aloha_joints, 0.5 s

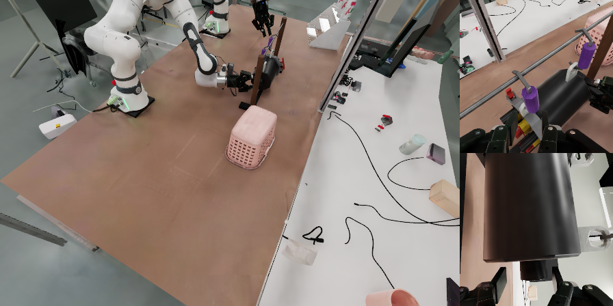R joints 95 58 -48 -125 -143 122 119, 570 -122 117, 91 41 0, 3 -5 100, 60. L joints -37 7 2 -127 60 180 -56, 525 86 301, 60 -41 -69, -60 -80 -5, 32. Camera 861 -1149 871, -22 54 -81, 89 44 6
[-0.646, 0.116, 0.039, -2.223, 1.046, 3.140, -0.972, 0.37, 1.660, 1.011, -0.842, -2.175, -2.503, 2.125, 2.082, 0.69]

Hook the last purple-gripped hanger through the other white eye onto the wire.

[-0.647, 0.116, 0.039, -2.223, 1.046, 3.140, -0.972, 0.36, 1.728, 0.977, -0.843, -2.277, -2.469, 2.079, 2.089, 0.69]
